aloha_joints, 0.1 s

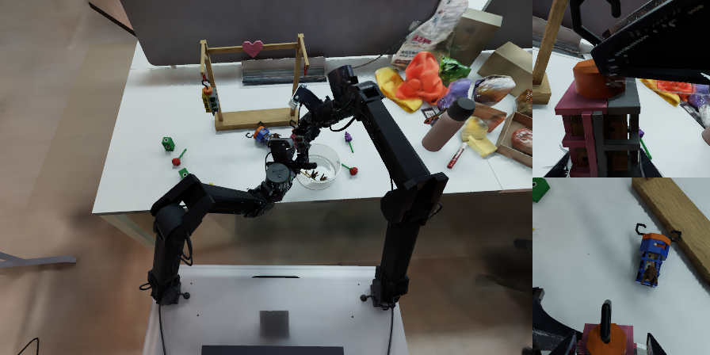R joints 16 113 117 -62 -31 -36, 434 -71 220, 23 62 -75, 89 -44 -9, 42. L joints -52 115 60 51 -25 -30, 402 -78 156, 90 -44 -9, -34 -80 50, 38. Camera -95 13 865, 48 2 -87, 1 -100 -1
[-0.899, 2.015, 1.048, 0.898, -0.439, -0.530, 0.43, 0.285, 1.975, 2.034, -1.090, -0.550, -0.625, 0.48]

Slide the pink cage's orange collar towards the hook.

[-0.899, 2.015, 1.048, 0.898, -0.439, -0.530, 0.00, 0.296, 1.973, 2.001, -1.050, -0.546, -0.614, 0.49]
